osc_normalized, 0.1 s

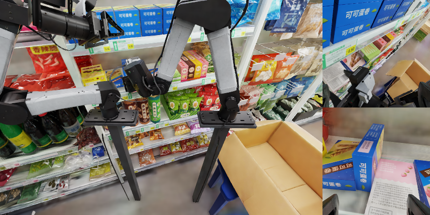R 182 162 78, 87 43 -22, 46 -89 5, 70. L 87 187 285, 71 -59 -39, -44 -80 40, 89. Camera -426 0 419, 76 4 -65, 4 -100 -2

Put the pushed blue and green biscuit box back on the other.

[0.037, 0.027, -0.036, 0.000, 0.005, -0.005, -0.42, 0.002, -0.001, 0.001, 0.000, 0.000, 0.000, -0.80]
